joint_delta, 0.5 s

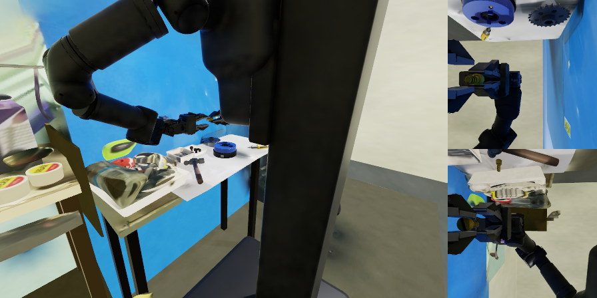R joints 99 -116 -44 -102 55 -20 -59, 258 -136 197, 3 100 0, 0 0 100, 18. L joints -52 45 -100 -106 128 15 -25, 257 -83 193, -3 -100 -4, 0 -4 100, 29. Camera -402 537 393, 62 -70 -35, -75 -66 0

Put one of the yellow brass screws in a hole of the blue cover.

R470536512479502474561482 L496544486447494489576501
